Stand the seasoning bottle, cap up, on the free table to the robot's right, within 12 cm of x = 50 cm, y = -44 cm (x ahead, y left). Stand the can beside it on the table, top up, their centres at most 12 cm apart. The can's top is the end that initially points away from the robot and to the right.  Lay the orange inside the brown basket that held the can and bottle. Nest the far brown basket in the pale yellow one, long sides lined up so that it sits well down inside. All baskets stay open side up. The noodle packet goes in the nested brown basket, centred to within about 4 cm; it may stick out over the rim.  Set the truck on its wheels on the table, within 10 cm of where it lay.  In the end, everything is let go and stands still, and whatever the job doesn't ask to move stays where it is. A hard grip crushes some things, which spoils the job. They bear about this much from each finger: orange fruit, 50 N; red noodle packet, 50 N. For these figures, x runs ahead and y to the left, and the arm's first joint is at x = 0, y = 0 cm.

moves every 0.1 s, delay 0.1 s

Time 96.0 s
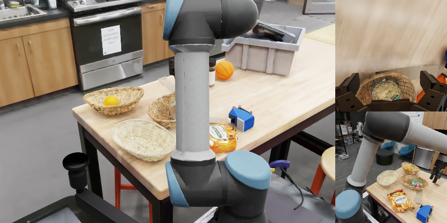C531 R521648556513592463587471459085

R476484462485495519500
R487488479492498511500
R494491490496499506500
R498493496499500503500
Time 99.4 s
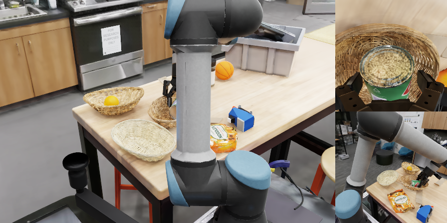C531 R514661533497586449594484468072

R498502498499500500460
R498501498499500500460
R499501498499500500460
R499501499499500500460
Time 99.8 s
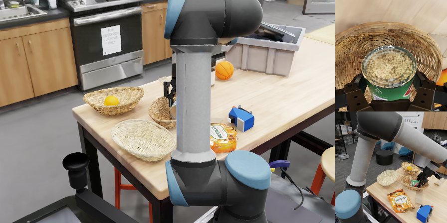C531 R514661533497586449594484468063

hold
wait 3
R501486502
R501472503
R503467507505502496490
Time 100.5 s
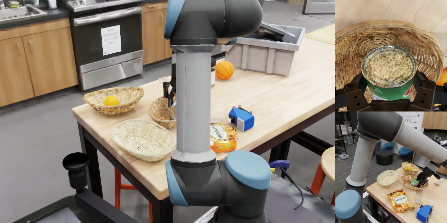C531 R513660533497585448594484469063

R504465511511505492490
R507467517517507487490
R508468521521509484490
R510469525524510481490
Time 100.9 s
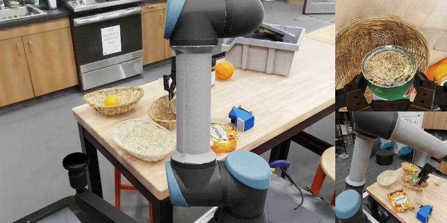C531 R514653535500588453592481465063

R510470526525511480490
R511470527526511479490
R511470527526512479490
R511469528527512479490
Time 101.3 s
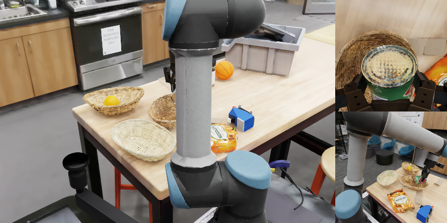C531 R516647541512595470584474453063

R511469528527512479490
R511468528527512479490
R511468527527511480490
R509475521521509485490
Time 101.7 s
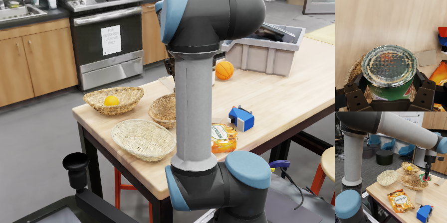C531 R519640548527596489574472439063

R506481514514506490490
R504487508509503494490
R502492504505502497490
R501494502503501498490
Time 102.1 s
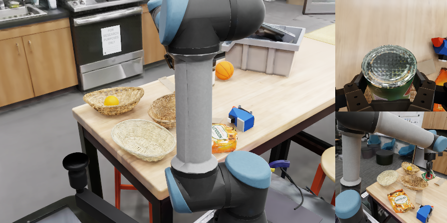C531 R521636552537593500567473431063

R501495501
R501496500
R501497500
hold
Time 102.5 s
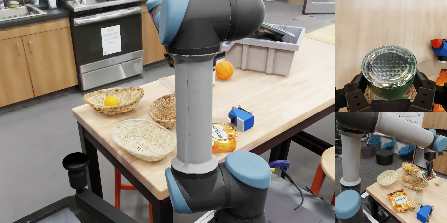C531 R521635552538592501567474430063

hold
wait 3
R502504506501500499490
R508512522506503494490
R517524545513506486490
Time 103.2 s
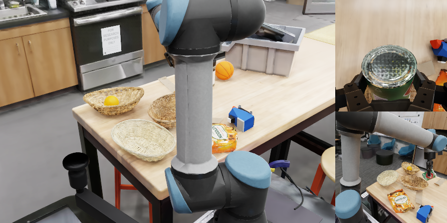C531 R521635552538592502566474430063

R525537567521510478490
R530547583529514472490
R532551588535517468490
R530551584539518467490
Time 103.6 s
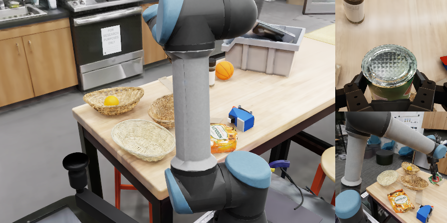C531 R526642566553584512557476422063

R526547571540518469490
R520540554537515473490
R514530537530512480490
R508520522520507487490
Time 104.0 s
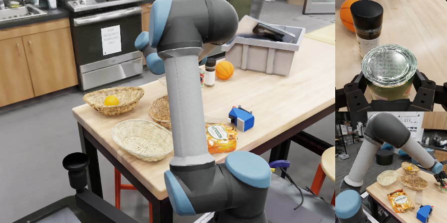C531 R533653584575561527540490409063

R504513512512504492490
R501508506506502496490
R500505503503501498490
R499504502
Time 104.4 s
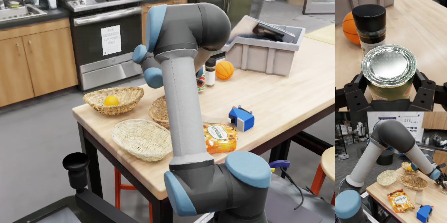C531 R535656588581551530536499407063

R499503502
R499502501
R499502501
hold
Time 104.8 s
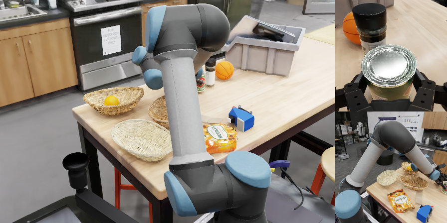C531 R535657588581550530535500406063

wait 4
R500505500
R500511500
R500511500
R500511499
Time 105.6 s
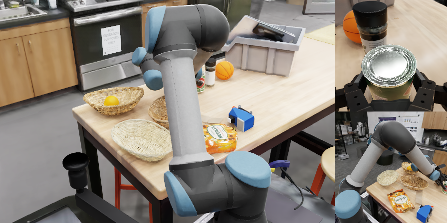C531 R535658589581550531535500406063

R501509499
R501507499500500500522
R501505499499500500522
R501505498499500500522
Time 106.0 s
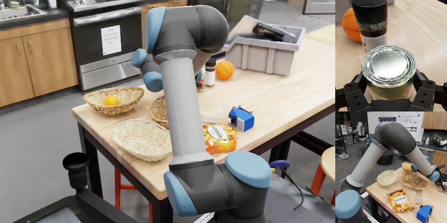C531 R535660589581550531535501406063

R501505498499500500522
R501505498499500500522
R501504498499500500507
R501504499
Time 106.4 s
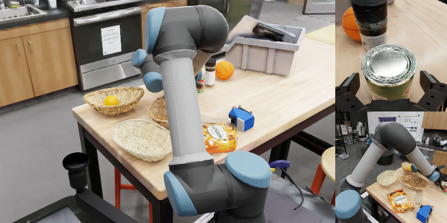C531 R535660589581550531535501406085

R500502499
hold
hold
hold
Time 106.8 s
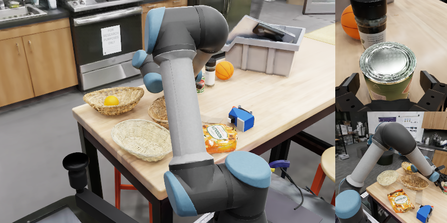C531 R535661589581550530535500406085

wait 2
R487483495
R474466491
R472460488
R473458487500499501500
R482461485499498503500
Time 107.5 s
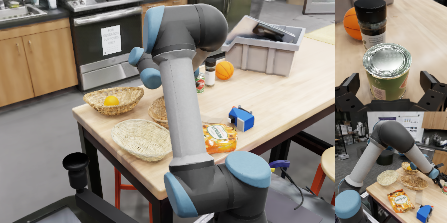C531 R531657587581550530535499406085

R490464483498496505500
R495472486499496505500
R498480490499497504500
R499487494500498503500
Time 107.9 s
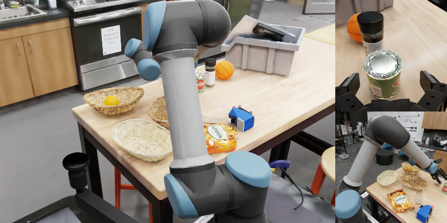C531 R527649583579553531537498407085

R499491497
R500494499
R500495500
R501495500
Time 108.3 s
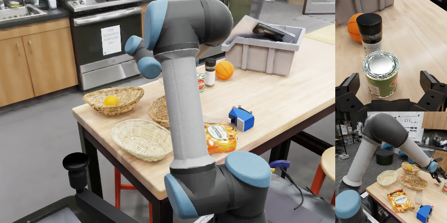C531 R527647582578555531538499408085

R501497500
R501498500
hold
hold
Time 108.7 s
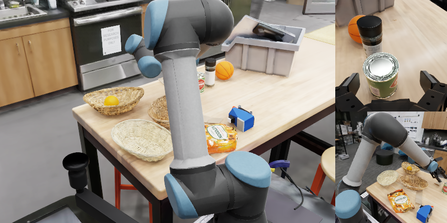C531 R527646582577555532538499408085

R503499497
R510495487498500502500
R521489472496499504500
R533483453494498507500
R544479433492496510500
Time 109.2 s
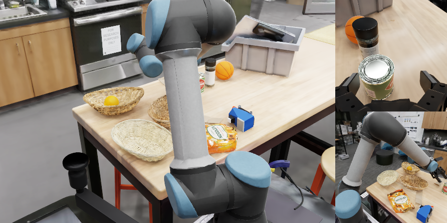C531 R530645579577556531539499408085

R551478414491495512500
R553482397490493514500
R550489384491491515500
R544499376492490515500
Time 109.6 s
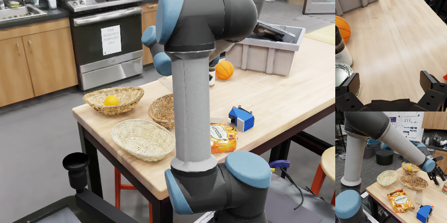C531 R541639560570565530542496409085

R530503404494492512500
R523512404495491511500
R516519407496490511500
R511525407497489511500
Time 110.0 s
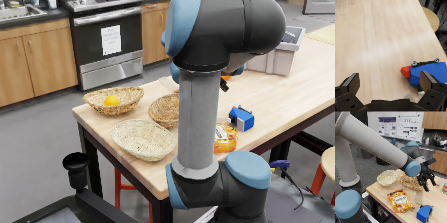C531 R550639534560574530549496413085

R507529412498489510500
R502529425499490508500
R500525444499492506500
R499518464499495504500
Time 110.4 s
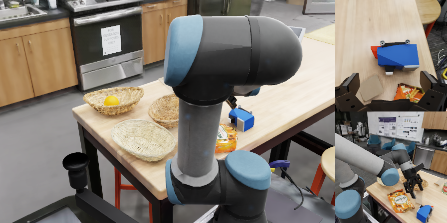C531 R553645513550580534557499418085

R499511480500497502500
R499506490
R499504495
R500502498
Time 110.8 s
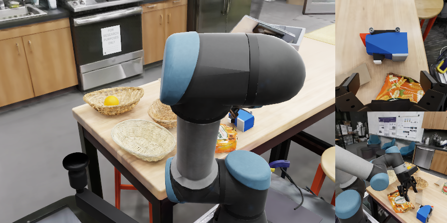C531 R553648506547581535560500420085

R500502499
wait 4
R503505503
R506509505
R509514507
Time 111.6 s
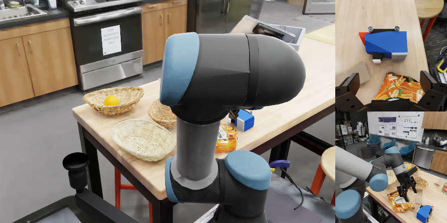C531 R553649506547581536560500420085

R511517508499501500500
R512519509
R512519509
R512520509500502500500
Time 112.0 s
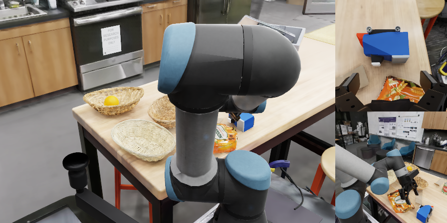C531 R555653508547581535560500420085

R509516507
R509516507
R510516507
R511518507
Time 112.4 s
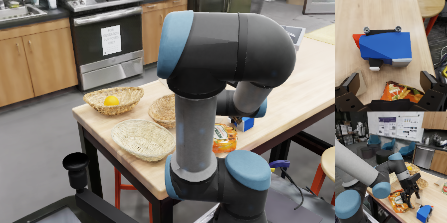C531 R558657510548581535558500419085

R512519508
R512520508
R512520508
R512520508
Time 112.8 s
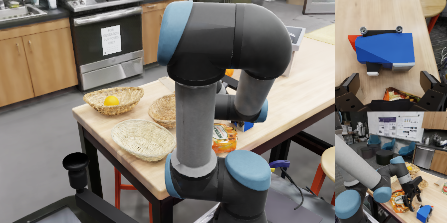C531 R560661512548581535558500419085

R509516507
R507513505
R505509504
R503506502499500500460
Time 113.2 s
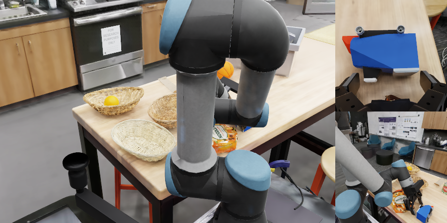C531 R563665513548581535558500419085

R502504501499500500460
R501502501499500500460
hold
R500501501500500500460
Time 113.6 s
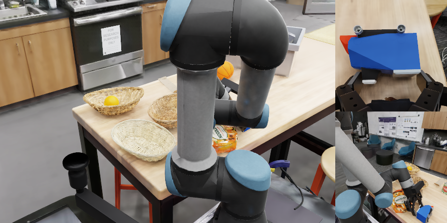C531 R563666514548581534558500419072

R500499500500500500460
R500499500500500500460
R500499500500500500460
hold
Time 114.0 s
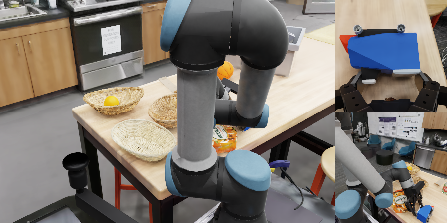C531 R563666514548581534558500419069

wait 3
R500492501499500502490
R501485502498499503490
R502481505493498509490
R503479507489496515490
R504478510485495520490
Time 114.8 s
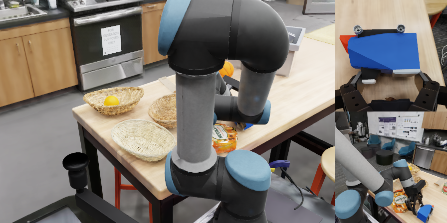C531 R563664514545583532559499419069

R505477511483494523490
R505479511481494525490
R505480511480494525490
R505482511479494525490
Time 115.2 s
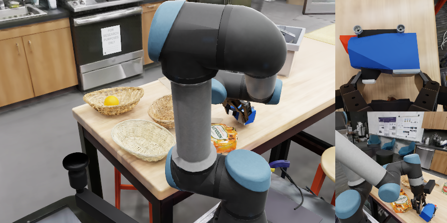C531 R565659517528594521563499422069

R505483511479494525490
R505485511479494525490
R505486512478494525490
R506487512478494525490
